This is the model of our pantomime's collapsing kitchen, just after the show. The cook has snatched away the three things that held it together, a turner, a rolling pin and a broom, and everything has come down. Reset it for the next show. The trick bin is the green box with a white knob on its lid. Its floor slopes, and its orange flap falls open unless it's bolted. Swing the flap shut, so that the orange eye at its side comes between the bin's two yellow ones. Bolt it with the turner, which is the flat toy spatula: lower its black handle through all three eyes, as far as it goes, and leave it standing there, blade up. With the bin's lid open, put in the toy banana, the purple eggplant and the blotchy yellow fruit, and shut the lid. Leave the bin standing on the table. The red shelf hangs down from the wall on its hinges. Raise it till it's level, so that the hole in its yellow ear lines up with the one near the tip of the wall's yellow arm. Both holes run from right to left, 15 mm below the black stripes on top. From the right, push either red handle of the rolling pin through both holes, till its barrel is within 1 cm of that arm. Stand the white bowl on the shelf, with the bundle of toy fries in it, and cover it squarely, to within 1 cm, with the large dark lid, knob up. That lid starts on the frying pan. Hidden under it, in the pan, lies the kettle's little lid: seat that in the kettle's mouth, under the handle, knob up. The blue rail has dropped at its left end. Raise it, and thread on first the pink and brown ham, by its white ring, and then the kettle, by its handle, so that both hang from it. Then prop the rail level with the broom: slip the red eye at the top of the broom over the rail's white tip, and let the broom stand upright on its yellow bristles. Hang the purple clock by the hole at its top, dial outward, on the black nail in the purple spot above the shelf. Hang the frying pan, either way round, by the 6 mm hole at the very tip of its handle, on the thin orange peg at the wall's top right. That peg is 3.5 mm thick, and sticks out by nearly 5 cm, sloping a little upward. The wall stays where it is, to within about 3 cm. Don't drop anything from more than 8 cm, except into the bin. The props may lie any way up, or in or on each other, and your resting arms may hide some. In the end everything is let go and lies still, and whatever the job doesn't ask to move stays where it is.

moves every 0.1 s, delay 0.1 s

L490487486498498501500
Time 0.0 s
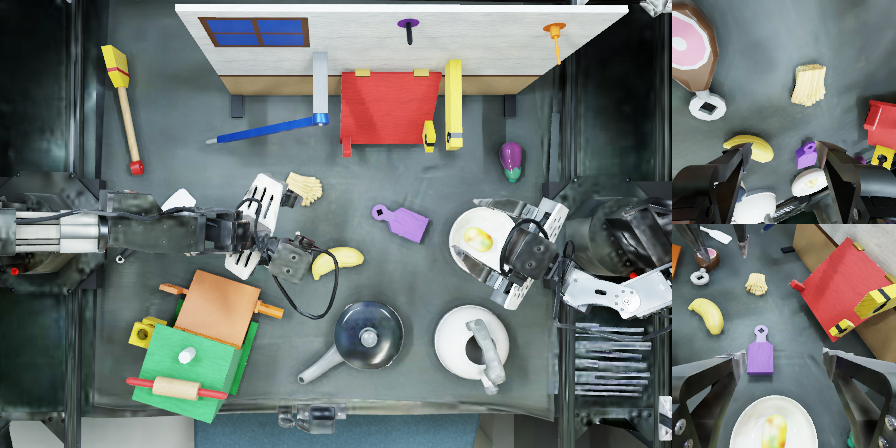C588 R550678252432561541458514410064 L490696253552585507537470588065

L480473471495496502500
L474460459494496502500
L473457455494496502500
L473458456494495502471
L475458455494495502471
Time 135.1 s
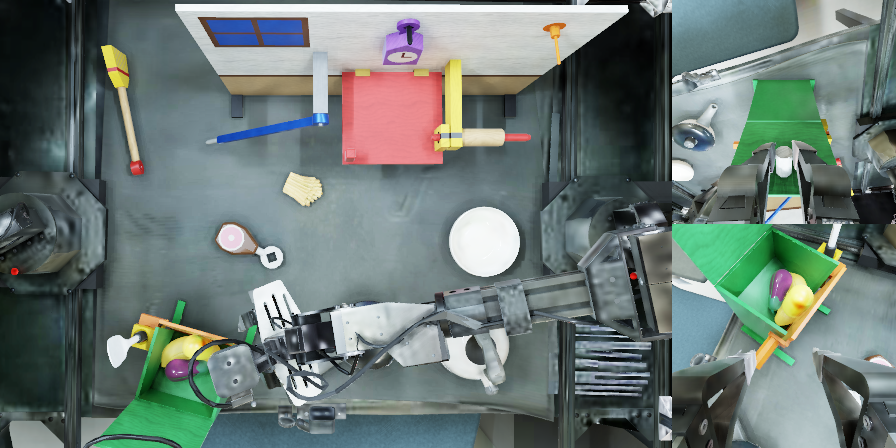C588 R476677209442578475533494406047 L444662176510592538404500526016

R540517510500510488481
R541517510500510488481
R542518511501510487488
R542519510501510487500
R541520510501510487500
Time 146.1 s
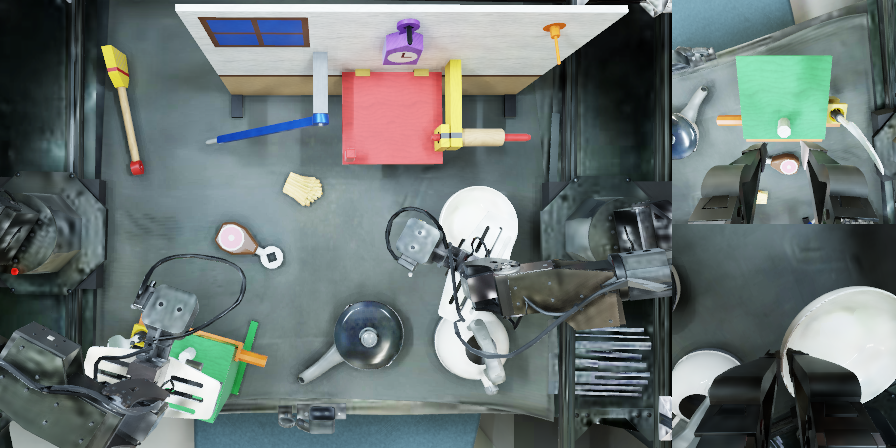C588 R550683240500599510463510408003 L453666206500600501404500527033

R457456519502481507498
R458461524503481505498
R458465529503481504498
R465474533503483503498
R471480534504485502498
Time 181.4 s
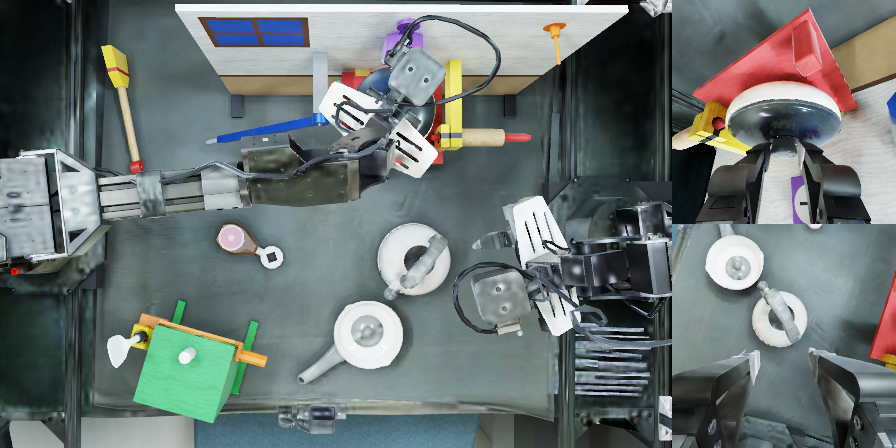C588 R553661239462592494532508406040 L527667294536576554417499556026

L500500499500500500517
L499500500500500500514
hold
L501497500
L501497500
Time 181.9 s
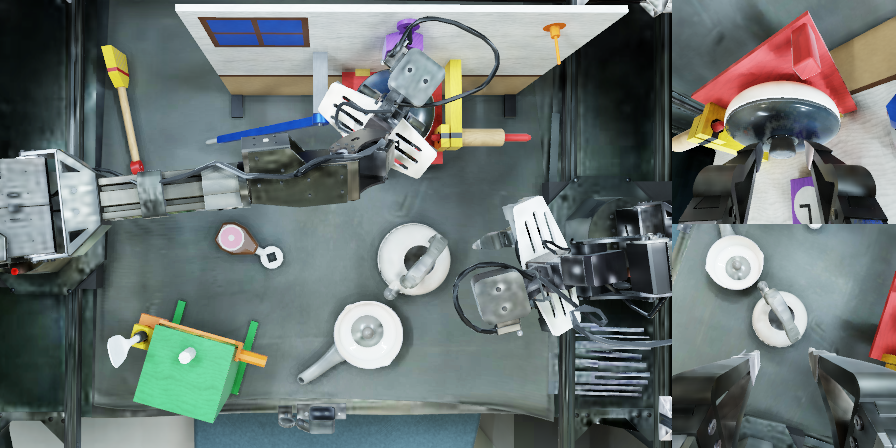C588 R553661239462592494532508406040 L526668294536576554417499556041

L501497500
L496482493
L491464486
L491459476499507499500
L495458469497514498500
L499475469496519498500
L500492472495520499500
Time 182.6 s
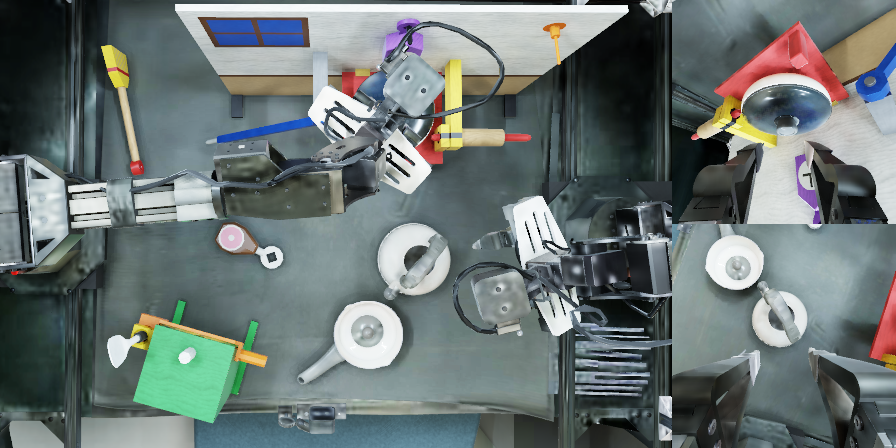C588 R553661239462592494532508406040 L524657286541578548425499566041

L501503475495521499500
L502506475495522498500
L501507476495521497500
L500509477495521497500
L500509478496520497500
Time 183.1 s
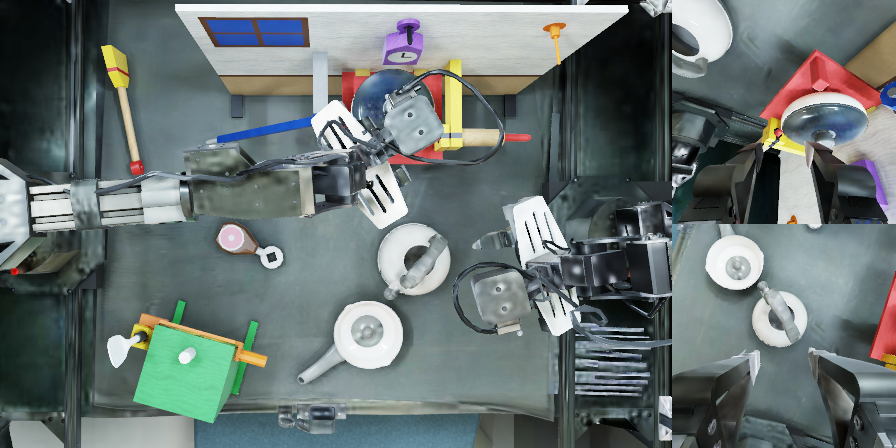C588 R553661239462592494532508406040 L525661275553580528449504586041

L500510477496520497500
L499510475496520496500
L498511475496520495500
L498512474496520495500
L498512472496520495500
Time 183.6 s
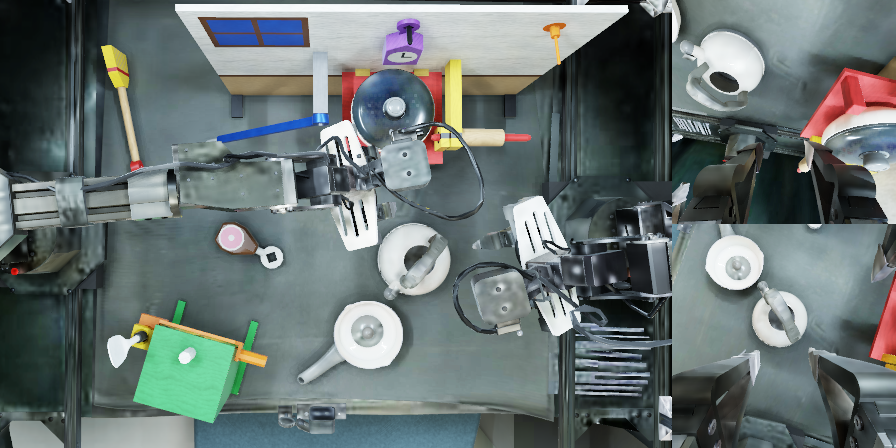C588 R553661239462592494532508406040 L525668262562578502485509598041

L497514470497519494500
L497515469497519494500
L496515467497519494500
L496517464497519494500
L495519461497519494500
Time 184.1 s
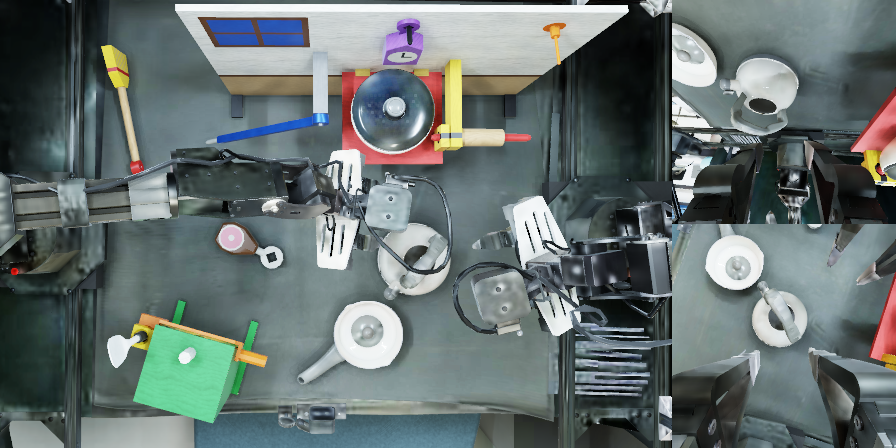C588 R553661239462592494532508406040 L523675250566573481518509598041

L494522459497519494500
L496517470497512497500
L495521471497511497500
L494525468498514496500
L494523473498511498500
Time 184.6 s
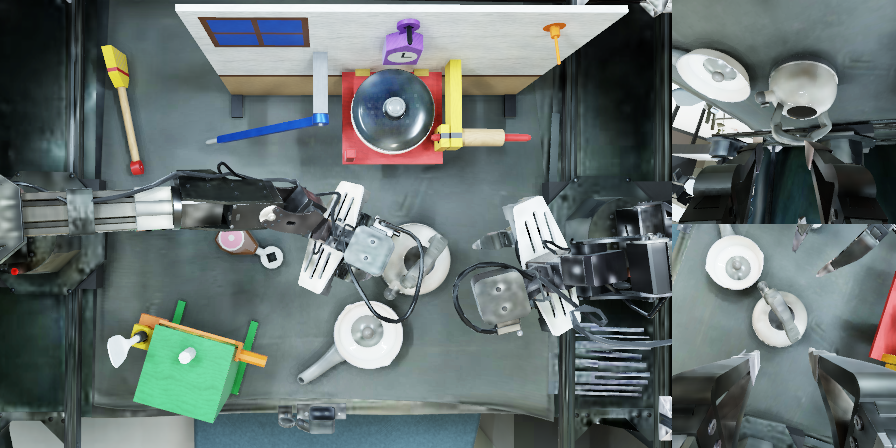C588 R553661239462592494532508406040 L521681236566566464544505590041

L493523470498511498500
L492526467498514496500
L493523471498512497500
L493523470497511497500
L492524471498512497500
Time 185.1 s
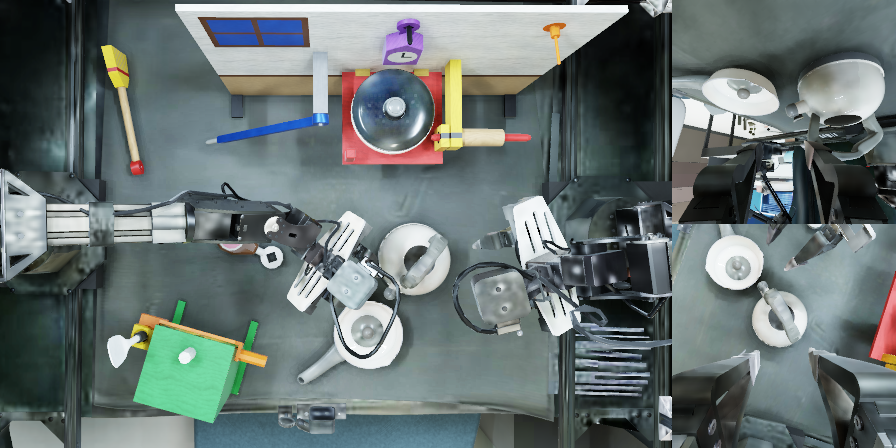C588 R553661239462592494532508406040 L519688226563562454559500581041

L492524471498512497500
L493518479497507499500
L494515482497505499500
L496516484498505499500
L496517484498505499500
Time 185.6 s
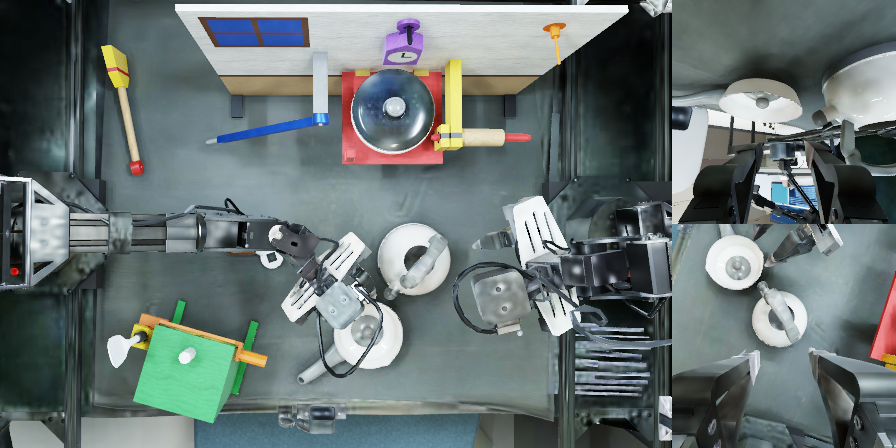C588 R553661239462592494532508406040 L517694217561558445570495572041

L495516485498505500500
L495513487498504500500
L496512488498504500500
L496512488498504500500
L496511488498503500500
